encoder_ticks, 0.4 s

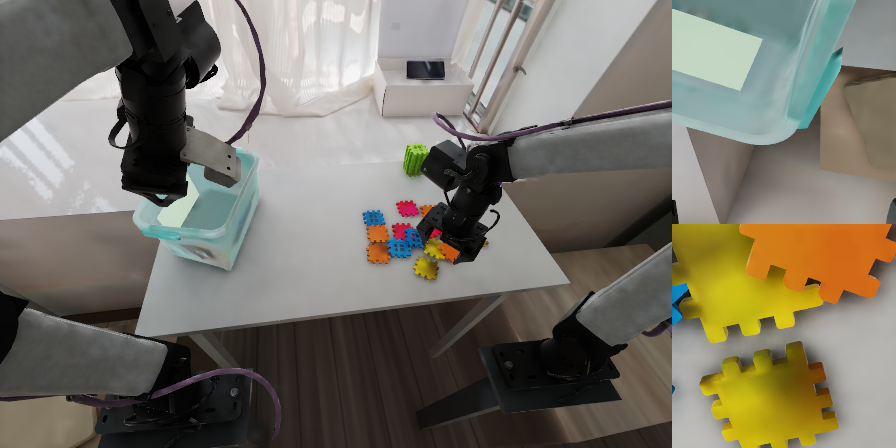R joints 30 93 53 -50 0 75, 226 -177 60, 0 1 -100, -70 -71 -1, 67. L joints -16 80 84 -88 -22 71, 246 304 257, 19 33 -92, -98 -3 -21, 61. Camera -92 103 560, 62 -10 -78, -10 -99 5
2392,3109,2655,1481,2044,2898,67,1867,2961,3002,1044,1801,2858,61

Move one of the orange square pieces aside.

2253,3133,2672,1482,2045,2922,68,1867,2961,3002,1044,1801,2858,62
